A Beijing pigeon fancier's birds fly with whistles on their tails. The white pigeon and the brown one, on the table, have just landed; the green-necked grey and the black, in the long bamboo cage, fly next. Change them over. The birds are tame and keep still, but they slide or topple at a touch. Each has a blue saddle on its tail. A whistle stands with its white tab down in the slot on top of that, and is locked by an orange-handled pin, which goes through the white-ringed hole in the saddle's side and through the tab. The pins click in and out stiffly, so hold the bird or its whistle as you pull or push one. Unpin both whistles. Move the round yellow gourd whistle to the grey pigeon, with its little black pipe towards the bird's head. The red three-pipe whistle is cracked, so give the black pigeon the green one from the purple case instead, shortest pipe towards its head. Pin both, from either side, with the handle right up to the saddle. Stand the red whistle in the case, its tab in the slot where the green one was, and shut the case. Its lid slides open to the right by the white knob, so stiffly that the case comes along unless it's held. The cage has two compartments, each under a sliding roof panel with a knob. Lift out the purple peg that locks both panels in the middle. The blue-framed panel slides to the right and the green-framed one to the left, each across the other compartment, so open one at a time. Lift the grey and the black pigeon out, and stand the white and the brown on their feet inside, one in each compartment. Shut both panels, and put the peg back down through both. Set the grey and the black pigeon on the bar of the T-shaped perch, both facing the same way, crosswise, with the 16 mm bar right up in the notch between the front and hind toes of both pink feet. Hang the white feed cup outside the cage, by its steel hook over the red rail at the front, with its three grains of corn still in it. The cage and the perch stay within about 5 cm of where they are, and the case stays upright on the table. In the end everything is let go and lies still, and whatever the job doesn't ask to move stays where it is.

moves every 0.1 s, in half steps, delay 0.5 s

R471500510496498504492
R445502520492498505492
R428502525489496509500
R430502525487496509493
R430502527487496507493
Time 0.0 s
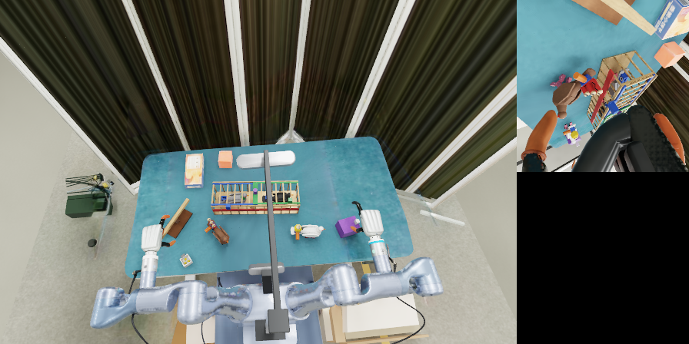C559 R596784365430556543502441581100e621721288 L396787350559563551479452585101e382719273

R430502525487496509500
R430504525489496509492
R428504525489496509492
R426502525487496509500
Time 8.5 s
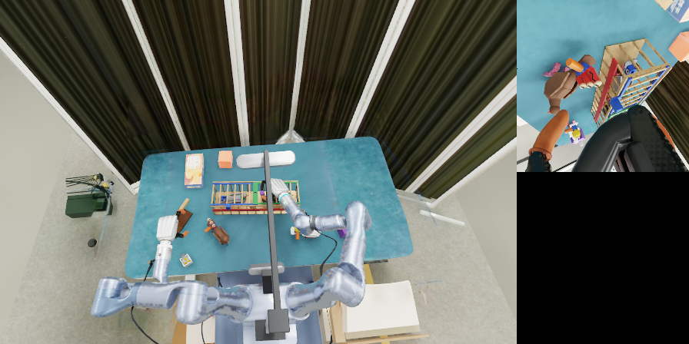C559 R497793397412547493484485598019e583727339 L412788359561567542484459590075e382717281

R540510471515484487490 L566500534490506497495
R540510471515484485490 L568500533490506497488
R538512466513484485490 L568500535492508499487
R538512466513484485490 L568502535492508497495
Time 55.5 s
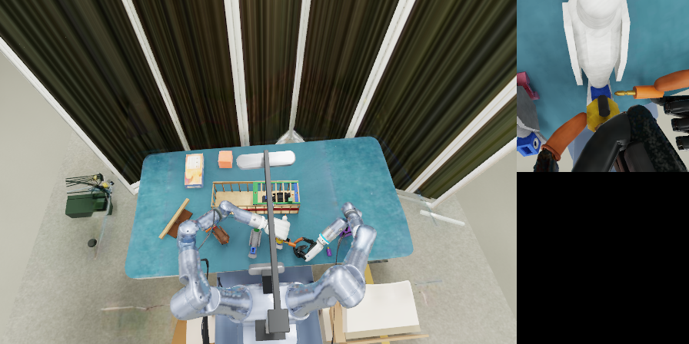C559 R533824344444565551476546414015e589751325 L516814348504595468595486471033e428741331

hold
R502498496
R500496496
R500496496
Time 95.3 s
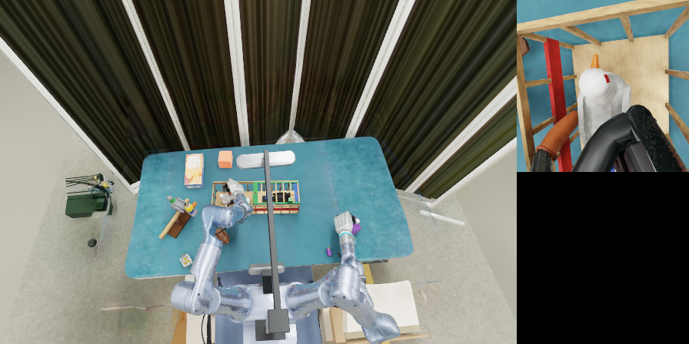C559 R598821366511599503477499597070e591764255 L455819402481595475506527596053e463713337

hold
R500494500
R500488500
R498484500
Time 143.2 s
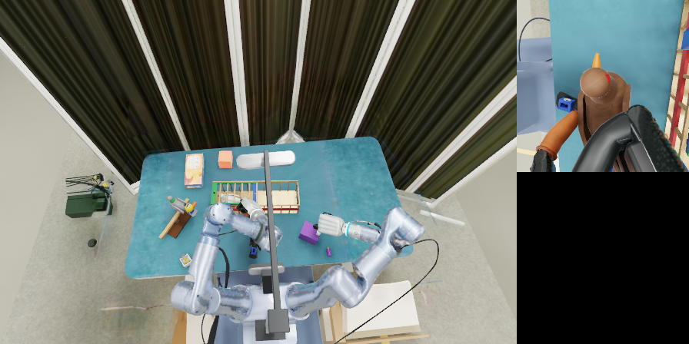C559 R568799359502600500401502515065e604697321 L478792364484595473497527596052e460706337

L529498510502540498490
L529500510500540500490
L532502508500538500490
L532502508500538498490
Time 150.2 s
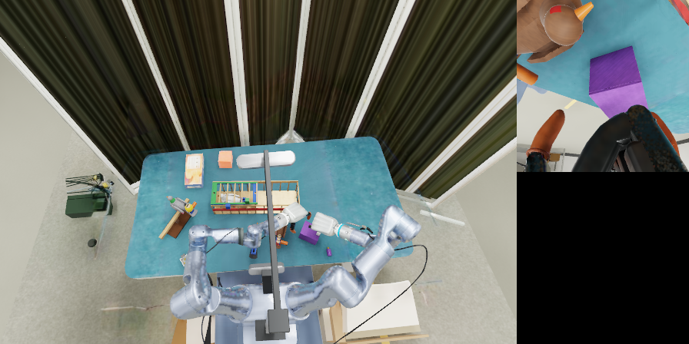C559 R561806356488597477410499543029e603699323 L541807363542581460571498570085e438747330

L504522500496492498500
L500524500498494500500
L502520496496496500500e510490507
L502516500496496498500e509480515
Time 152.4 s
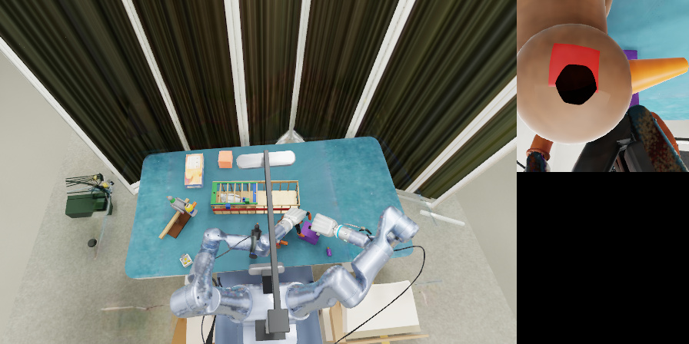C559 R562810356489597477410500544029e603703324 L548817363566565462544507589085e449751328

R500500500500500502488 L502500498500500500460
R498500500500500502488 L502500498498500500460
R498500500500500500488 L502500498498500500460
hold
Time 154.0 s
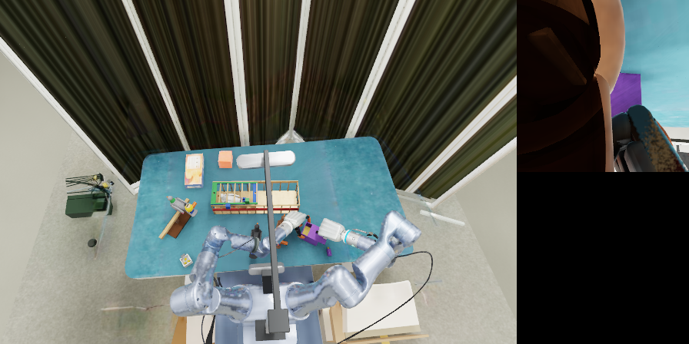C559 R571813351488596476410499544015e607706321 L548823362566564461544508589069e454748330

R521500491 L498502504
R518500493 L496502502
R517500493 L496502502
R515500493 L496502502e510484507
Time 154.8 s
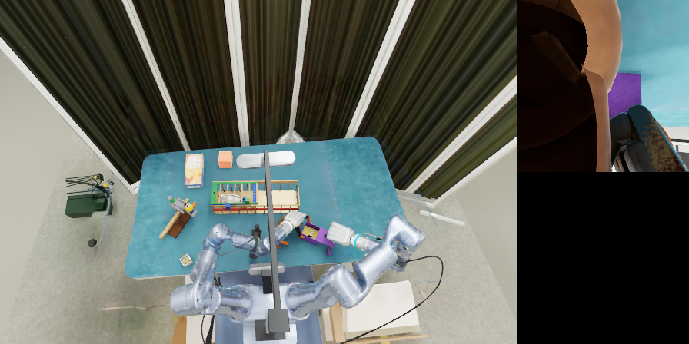C559 R579813347488596476410500544015e609708318 L548823362566564462544508589069e455745331

R504500500500500500519 L496500504
R500498500500500500506
hold
hold
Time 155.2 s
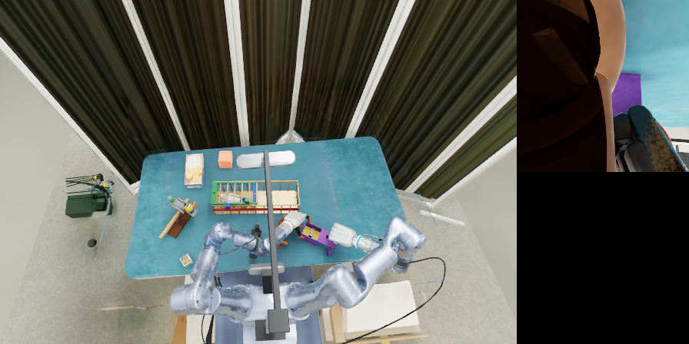C559 R581813346488596476410500544016e610708318 L548823362566564462544508589069e457743332

hold
hold
hold
hold
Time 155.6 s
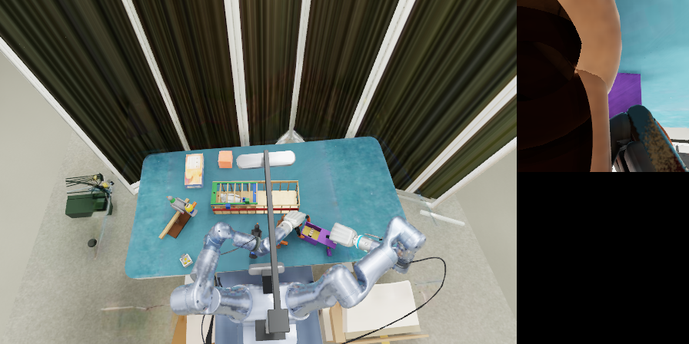C559 R581813346488596476410500544033e610708318 L548823362566565462544508589069e456743332

hold
L500500500502500500526
L500502500500500500526
L502502498500500500522
L502500496500500498506
L502500496
L502500496
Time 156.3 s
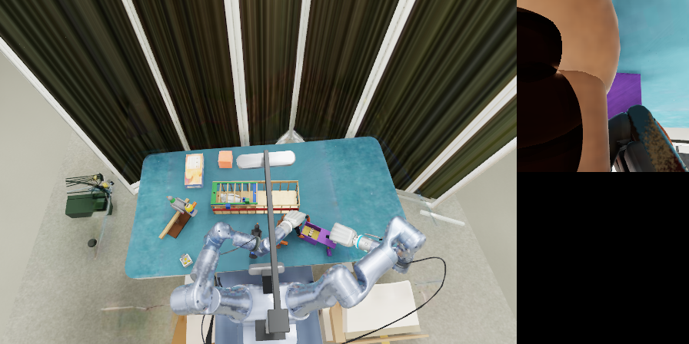C559 R581813346488596476410500544033e609708318 L548823362566565462544507589069e456743332

L504500494
R500476500 L504500494
R500450500 L504500494
R473450510494500506496 L504500494
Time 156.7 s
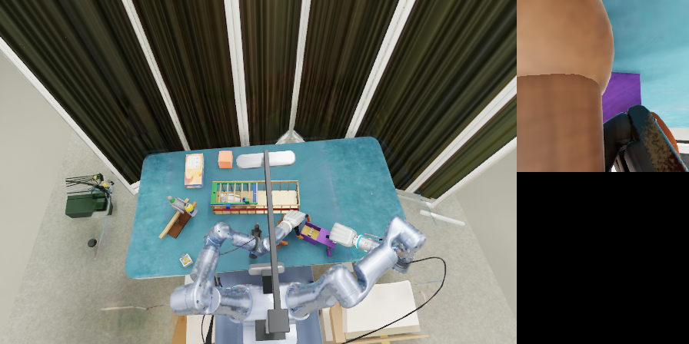C559 R581813346488596476410500544033e609708318 L547823363566565463544506590085e456743332

R449462517485500509500 L504500496
R455480515488498505500 L504500496e512486505
R457494517486498503495 L502480498e509468513
R447504518480500507495 L498460504
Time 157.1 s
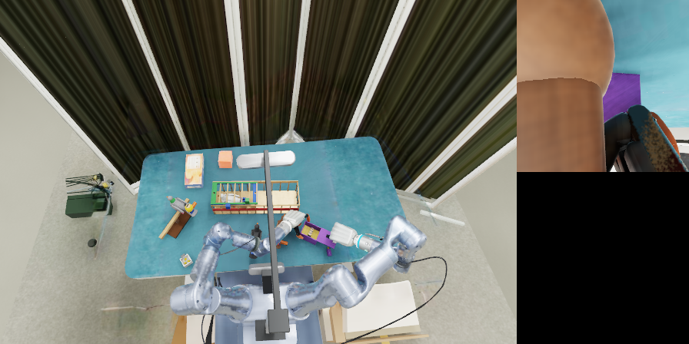C559 R581810346488596476410500545033e609705318 L547823363566565463544506590085e456743332

R443502520483500507500 L497454508
R443504518482500507494 L486452505
R437504520479500509494 L472450502
R442504522483498507500 L468454504
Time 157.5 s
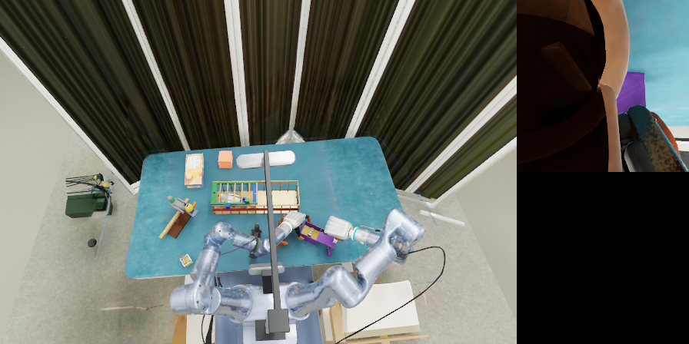C559 R573803349483593468411498545032e604698321 L548823361567564462544507589085e457742332

R463526514490498503500 L454466503
R482546507494498502500e501542514 L440474500
R488552501494500502500e505546510 L436480504
R494534500 L460486503
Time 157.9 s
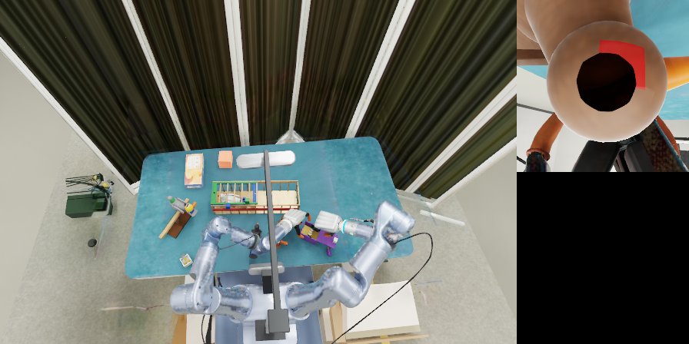C559 R561802353476587456411499546024e598697327 L546814361566565462545507589085e455735335

R496514498 L468488502
R502506498 L468488498
R504506498 L466488502
R504504498 L474490502
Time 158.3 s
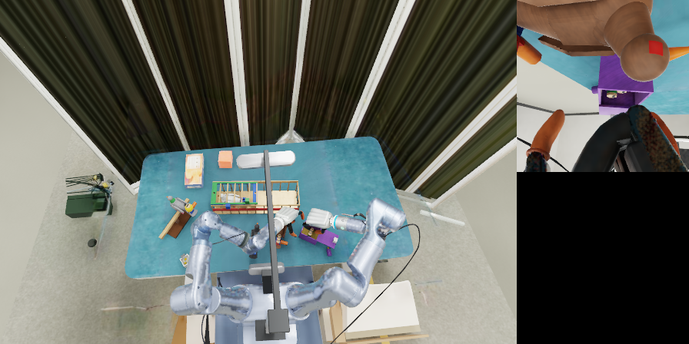C559 R553807356474583450411498545023e595701331 L536808361566565462544507589085e446729338

R502504498 L480492503
R502504498 L484494503
R502504498 L486494501
R502504498 L486494501
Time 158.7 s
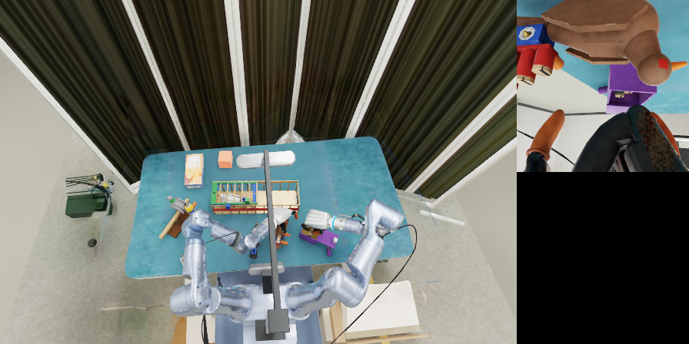C559 R552810356473582450411498545023e595704332 L529806360566565462544507589085e439727338

R502504498 L486494501
R502504498 L486494501
R502504500 L492496499
hold
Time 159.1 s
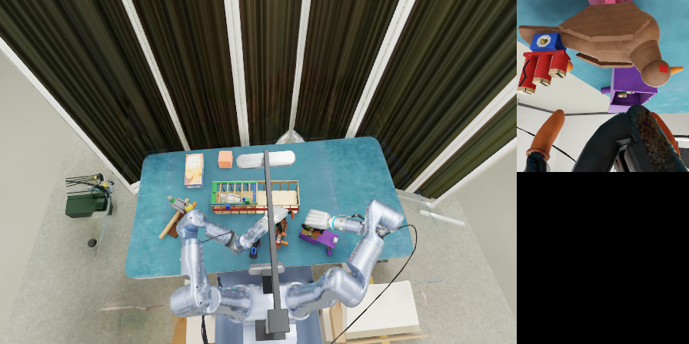C559 R552810356473582450411498545023e595704332 L525805360566565462544507589085e435725337

hold
hold
hold
hold
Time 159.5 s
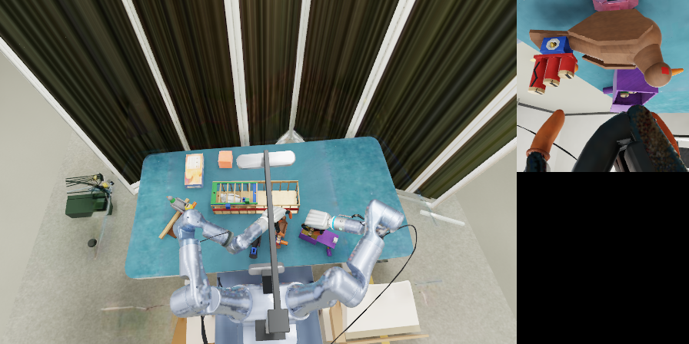C559 R552810356473582449411499545023e595704332 L523804360566565462544507589085e433724337

hold
R500518502
R500536504498502500500
R498540500
R498536498
R500528498
R500522498
R500514500
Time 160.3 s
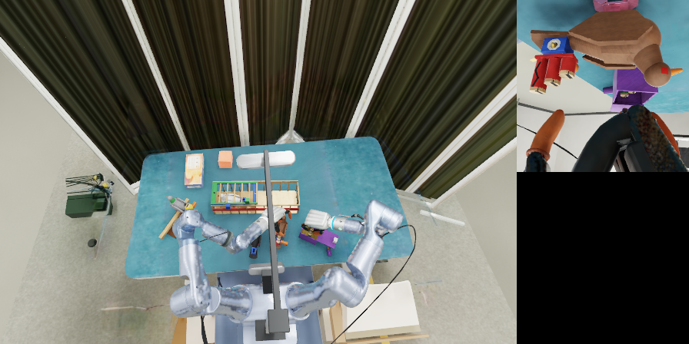C559 R552812357473582449411499545023e595706332 L523804360566565463544507590085e432724337

R500510500
R500506500
R500506498
R502504498500500500479
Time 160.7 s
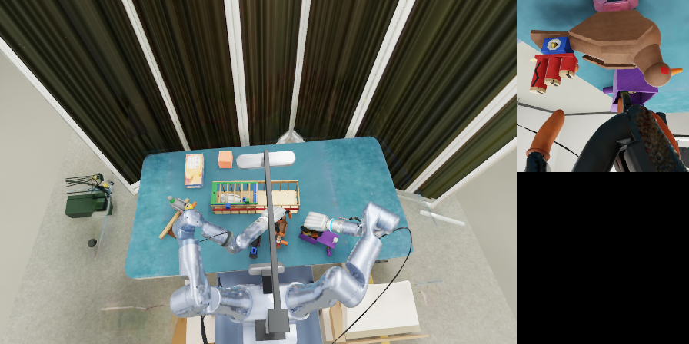C559 R552819357473582449411499546023e595712333 L523804360566565463544507590085e432724337

R502504498500500500479
R502502498500500500489
R502502498500500500489
R502502498500500500489
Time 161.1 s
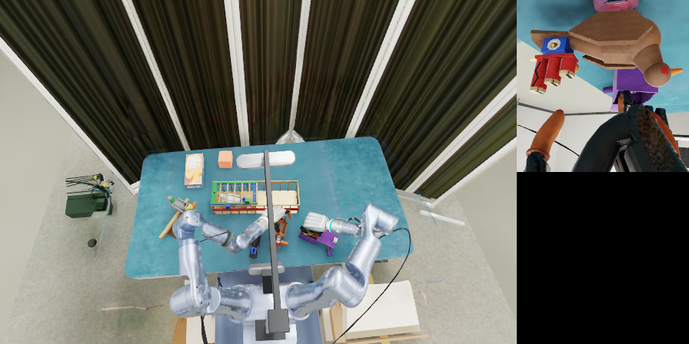C559 R552820357473582449411499546023e595714333 L523804360566565463544507590085e432724337

R502496498
R502488498
R502480500
R500476500
R500468500
R502460500
R502434500
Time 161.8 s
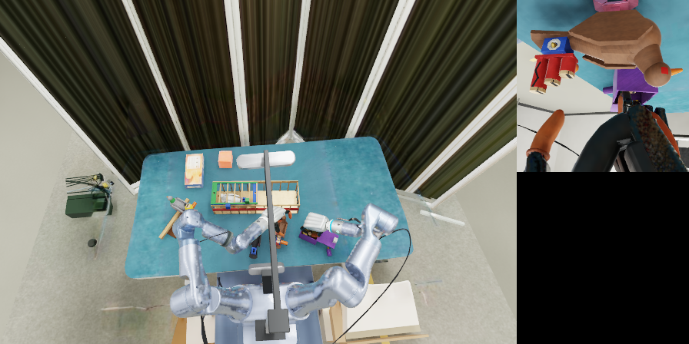C559 R552820357472581449411499546015e595714333 L523804360566565463544507590085e432724337

R500412500
R500440504
R500478504
R500498496
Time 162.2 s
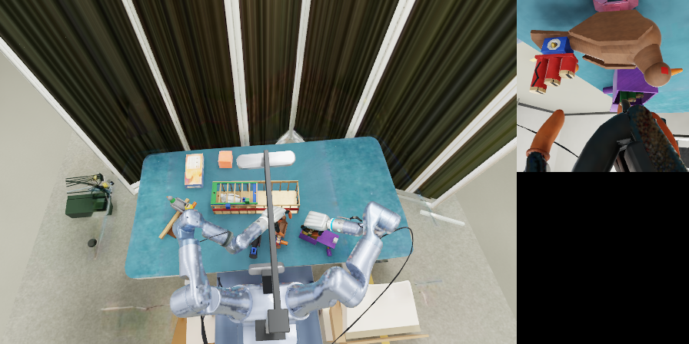C559 R552815356472581449411499546015e595708332 L523804360566565463544507590085e432724337

hold
hold
hold
R473488490502492502490 L483486517
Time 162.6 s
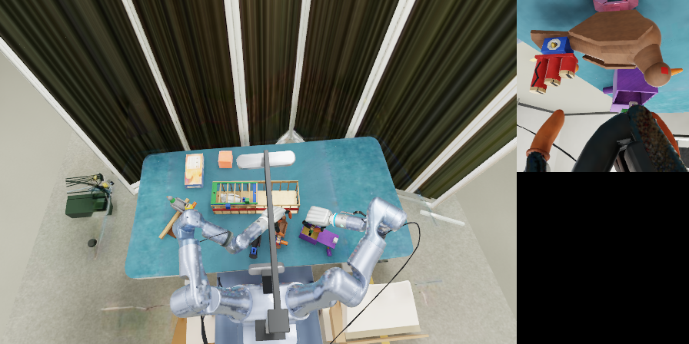C559 R552803357472582449411499546015e594697330 L523804360566565463544507590085e432724337

R445478480502488502490 L466472532
R431474477504486502490 L455462543
R459484489502492500490 L470476524
R459486487502492502490 L479484519
R447484482502490500490 L481484515
R429478477502486502490 L474480522
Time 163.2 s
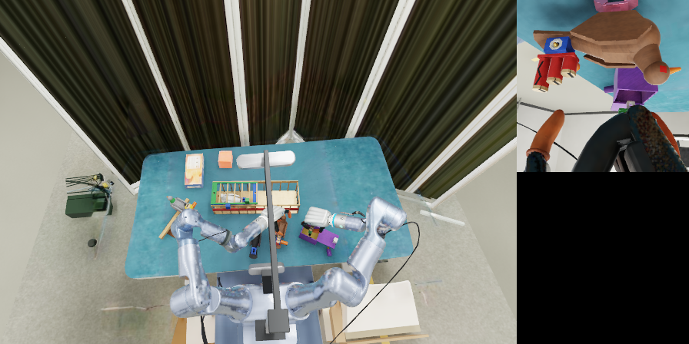C559 R549802355473582449410498544015e593696331 L521802362566565462545507589085e430722337

R457486489502492502490 L483486517
R459488487502492502490 L487490513
R447488482502490500490 L489490511
R430482475502486502490 L485490515
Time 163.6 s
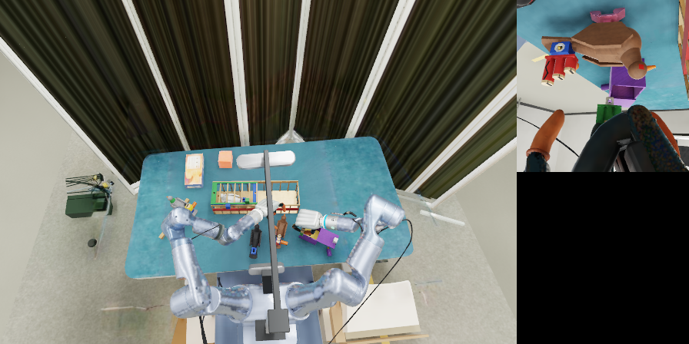C559 R539798351476582448407496537015e590693331 L515797367566565462545507589085e425716336

R457490485502492500490 L489494511
R457494485500492500490 L493496508
R443496480500492498490 L494494506
R428492473500488500490 L493494510
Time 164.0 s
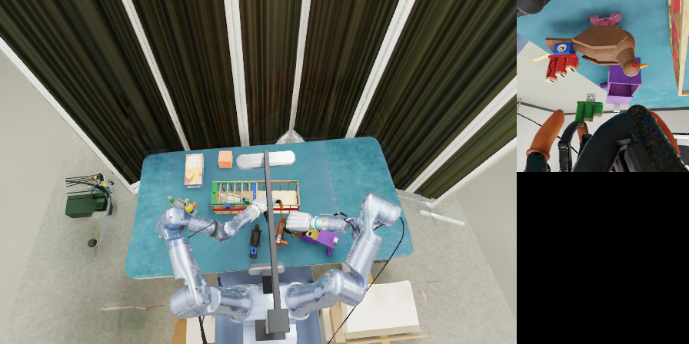C559 R528795348479583448405494530015e587690332 L512794369566565462545507589086e422712334

R455496481498494500490 L495496508
R457502483500494500490 L498498504
R443508480498494498490
R428508471496492498490
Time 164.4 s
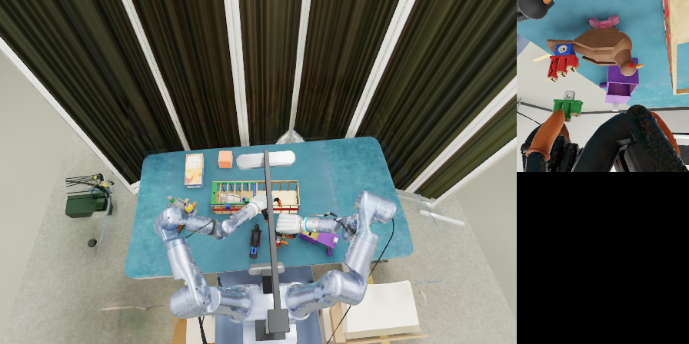C559 R517793345482583447403493523015e583689334 L510793371566565462544507589086e420711334

R455506481498494498490
R457512479496496498490
R447518480496496498490
R440516474494496498490
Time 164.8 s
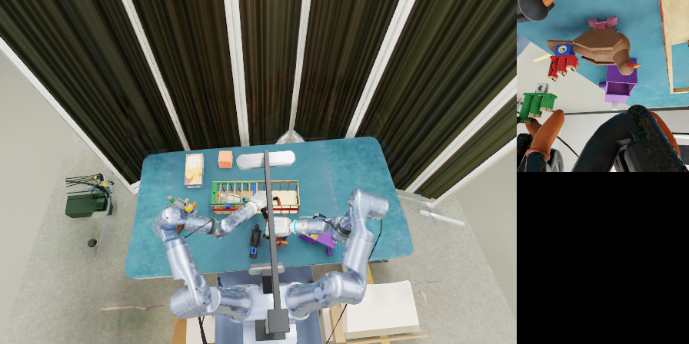C559 R506792341484583447402493518015e578689336 L509792372566565462544507589086e420710333

R455514481496496498490
R473522488
R484530493
R488528493
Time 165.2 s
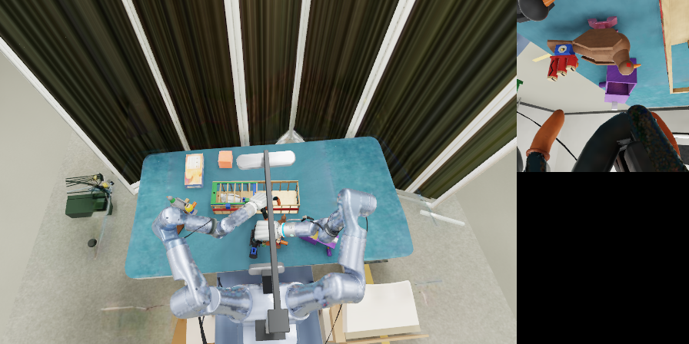C559 R496794337487583445401495515015e570691339 L509792372566565462544507589086e420710333

R490520495498500500490
R492516499
R494514500
R494514498
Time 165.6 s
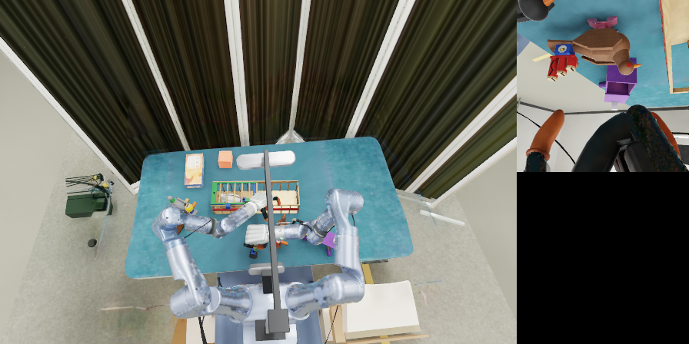C559 R488798334490582443401496512015e563695342 L509792372566565462544507589086e420710333

R494512498
R494512500
R496510500
R498504500
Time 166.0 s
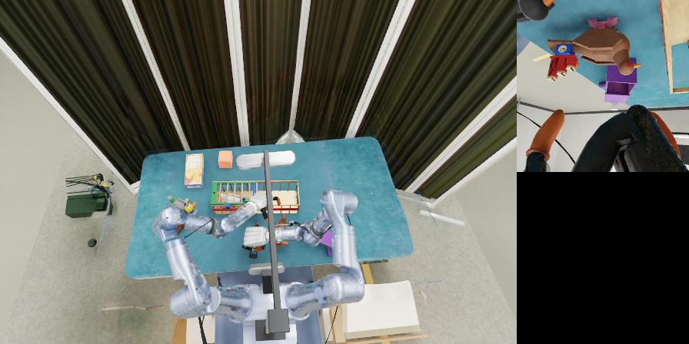C559 R486802333490581443401496512015e560699343 L509792372566565462544507589086e420710333

hold
hold
hold
R498504502500500500490
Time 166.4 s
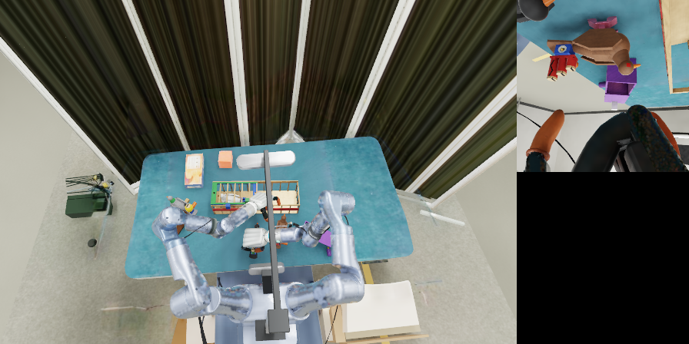C559 R485804333490581442401497512015e559702344 L509792372566565463544507590086e420710333

R500510502
R500514500
R500514498
R500514498
R500516500
R500510500
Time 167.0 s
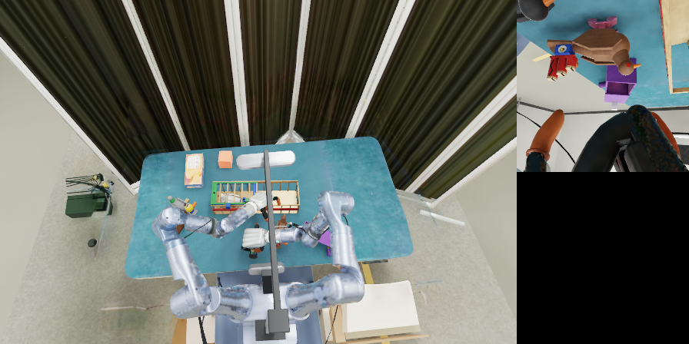C559 R485805333490581443401496512015e559703344 L509792372566565463544507590086e420710333

R500508498
R500512498
R500512498
R500506500
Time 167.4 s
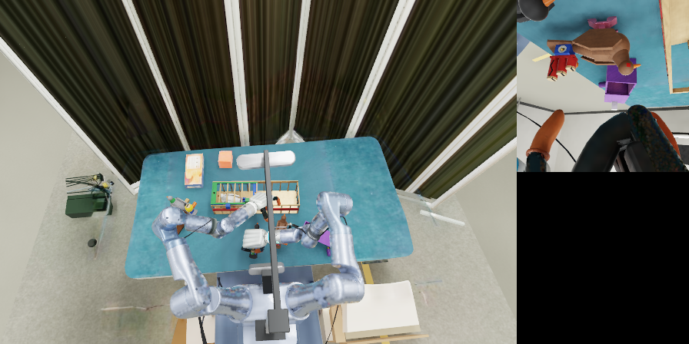C559 R485808333490581442401497512015e558705345 L509792372566565463544507590086e420710333

hold
hold
hold
hold
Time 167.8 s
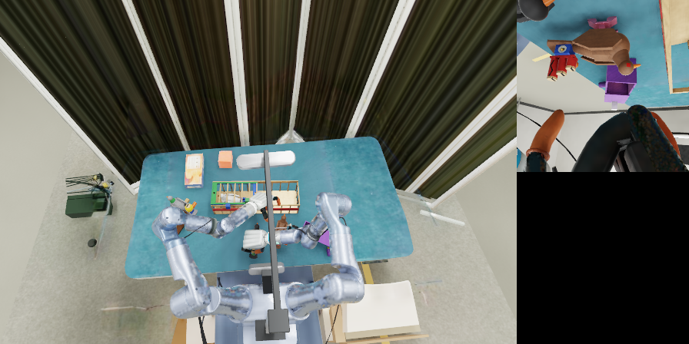C559 R485810333490581442401497512015e558707345 L509792372566565463544507590086e420710333

R500500500498498500523
R500500500498498500523
R502502500500498498516
R502502500500500498505
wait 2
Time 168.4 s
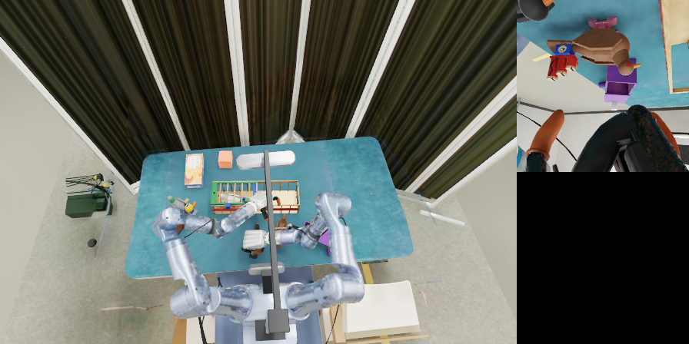C559 R485810333490581442401496512015e558708345 L509792372566565463544507590086e420710333

hold
R500470498
R502440498
R498454504
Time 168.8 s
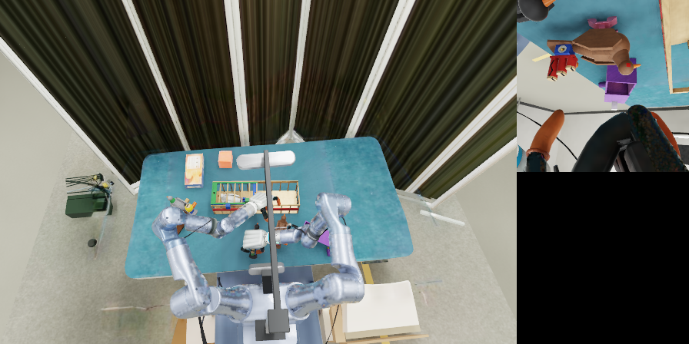C559 R485810333490581442401496512028e558707345 L509792372566565463544507590086e420710333

R508478499514488501500
R517486489522478499500
R515492487526474502500
R513504491528474504500
R517512487526474504500
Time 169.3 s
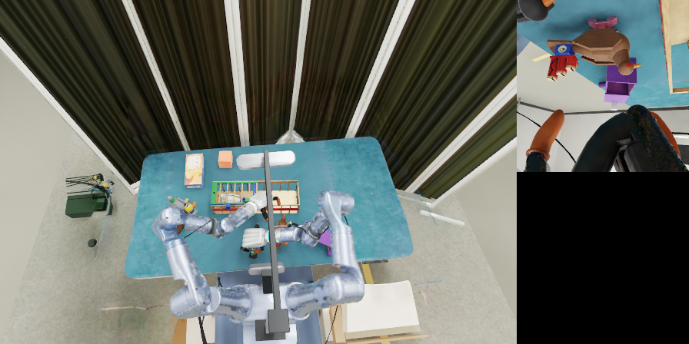C559 R485804333490581442401496511028e559702344 L509792372566565463544507590086e420710333

R517514485526474504500
R517514485526474504500
R517514483526474504500
R517514485526474502500 L501504490502516500495
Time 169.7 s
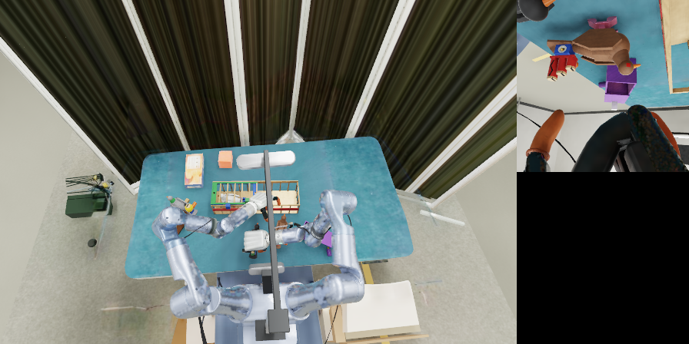C559 R487802331498589455400496495028e560699343 L509792372566565463544507590086e420710333

R517514485524474502500 L503506480508530501495
R519512489526474504500 L504508476512536501491
R521514491526474504500 L506510472510538501492
R522514493526474504500 L506512470510538501489
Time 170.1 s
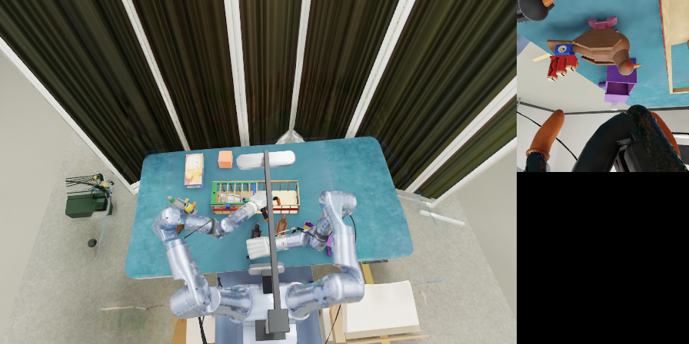C559 R491805329504597475403497475028e560702344 L509792372566565463544507590086e419710333

R522514493528472504500 L506510472510538501493
R524514498526474504500 L506510472510538499490
R526514500526474504500 L506510472510538499493
R530514502528474504500 L506510470508536499490
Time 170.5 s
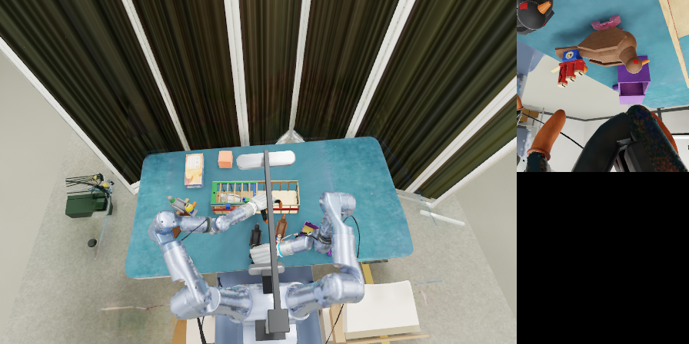C559 R495807327505600495410503457028e561705345 L510793369558567454561502579080e414715331

R530516502526474504500 L508508470508536499493
R532516506526474504500 L508508470508536499490
R534514508528474504500 L510508469508538499493
R536514508528474504500 L510508471508538499490
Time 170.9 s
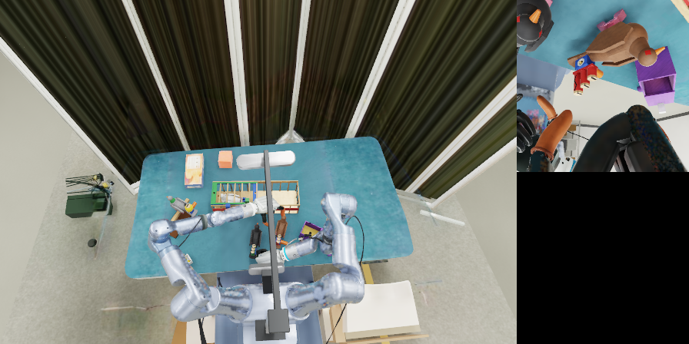C559 R500810327502599516420511441028e563708345 L510795364544572446580496560065e409725326

R535516510526474504500 L510508471508536499493
R539516515526474504500 L510506469508536499490
R541514517528474504500 L510506469508538499493
R543514517528474506500 L510506471508538499490
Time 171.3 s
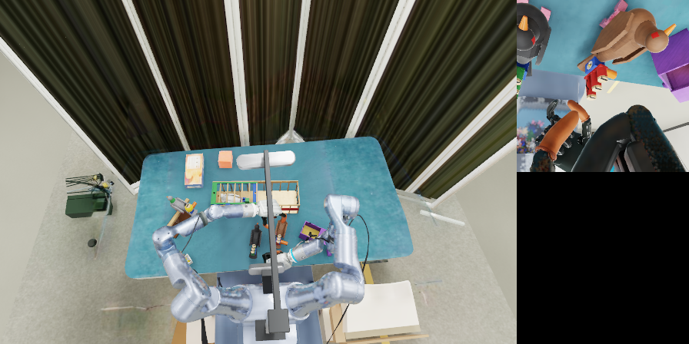C559 R506813328494593536432523430028e566711345 L511796359529576442592493537051e410736324

R541514517526474506500 L508506470508538501493
R543516519526474504500 L508506468508538501500
R543514519528474504500 L510506469508538499500
R545516519528474506500 L508522476504526498500
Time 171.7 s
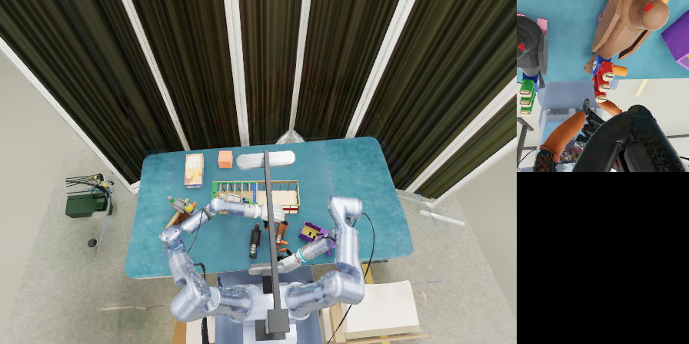C559 R514817331484584552446537424028e570713344 L512798354514581442599491512036e416740326

R545516519526474506500 L505534484502514500500
R541514517524474504500 L503532490500508500500
R533512514520478503500 L503522490500506500500
R525508510516484503500 L503514492
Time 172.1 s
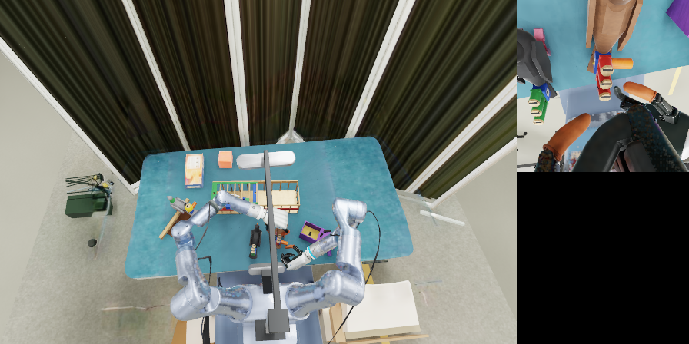C559 R522819336470571564459551425028e574717343 L513800349499585447598491484027e425740330

R506504506510490503500 L502510494
R490502505504494502500 L502508496500504500500
R482500507504494502500 L502506494
R483498507504496502500 L502504494
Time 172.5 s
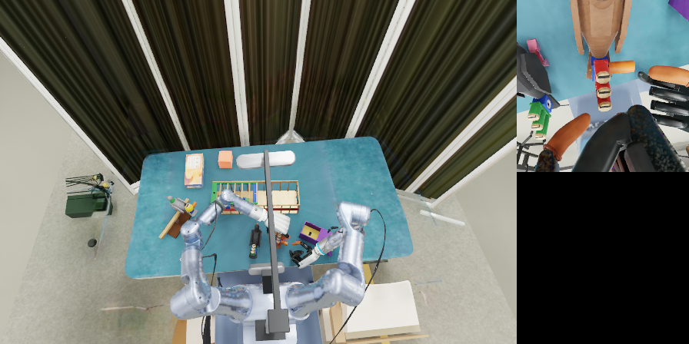C559 R531823341456556570471565429028e578721342 L514805347494586449596491475027e432742332

R486498505504496502500 L502502496
R487502507 L502504496
R487502509504496500500 L502504496
R492502505 L502502496
